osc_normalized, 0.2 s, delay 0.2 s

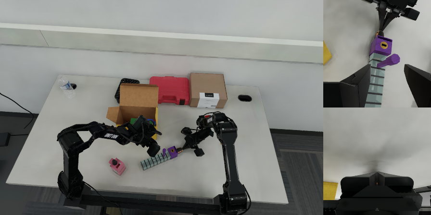R 318 -158 19, -35 62 -71, -87 -49 1, 0. L 261 7 175, 15 -62 -77, -75 -58 33, 41. Camera -138 -41 1136, 55 3 -84, 9 -100 2

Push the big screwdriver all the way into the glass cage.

[-0.028, 0.054, 0.004, 0.000, 0.000, 0.000, 1.00, 0.000, 0.000, 0.000, 0.000, 0.000, 0.000, -0.04]
